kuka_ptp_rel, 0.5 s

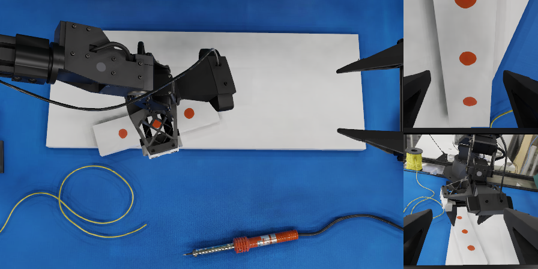R joints 2 -55 70 -1 -15 -9, -7 -182 284, -2 100 -2, 98 2 18, 65. L joints 3 13 14 0 58 -15, 17 72 73, 0 2 -100, -96 -29 -1, 65. Camera -150 4 771, 20 -2 -98, 2 -100 2

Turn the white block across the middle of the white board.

L: PTP_REL {A1 -0.09, A2 0.63, A3 0.52, A4 0.01, A5 -1.16, A6 -0.02}
